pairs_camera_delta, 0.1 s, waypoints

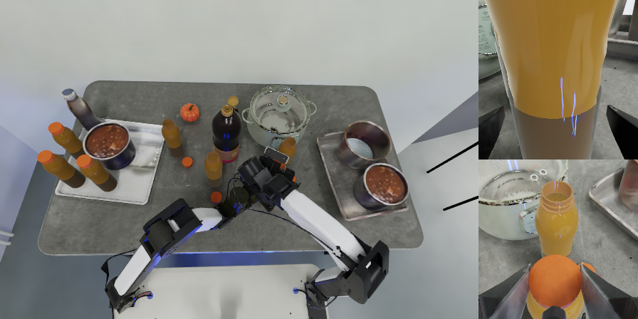R 125 17 839, 34 -34 88, 88 44 -17, 41. L 115 89 972, 75 -42 51, 62 72 -33, 88. Camera 949, 5 -45 -89

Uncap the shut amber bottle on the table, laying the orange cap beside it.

R: position x=-2 y=+3 z=+0 rotation rx=-0.8 ry=+0.1 rz=-0.2 grip=-41 | L: position x=+0 y=+0 z=+0 rotation rx=+0.3 ry=+0.3 rz=-0.2 grip=-42
